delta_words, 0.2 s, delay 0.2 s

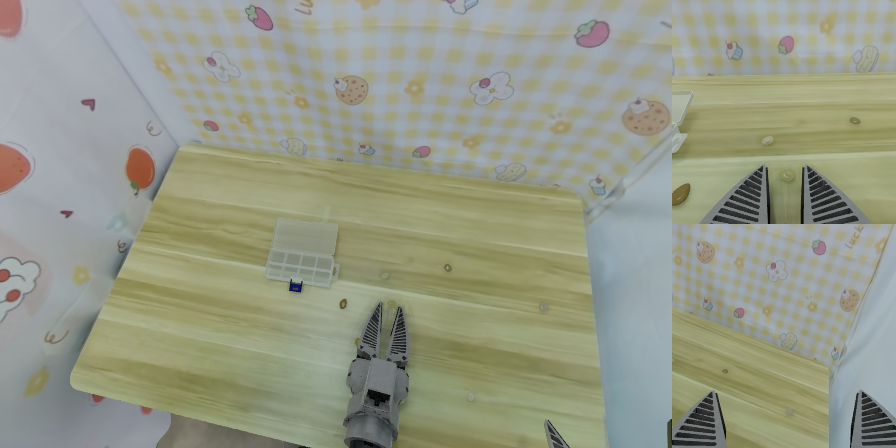R 297 504 -51, 6 33 94, 96 -28 4, 118. L 58 690 126, 22 41 89, 97 0 -24, 30. Camera 707, -6 91 42, 100 7 0

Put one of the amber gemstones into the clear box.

L right 3 down 4 away 6 tipaway 0 open 1
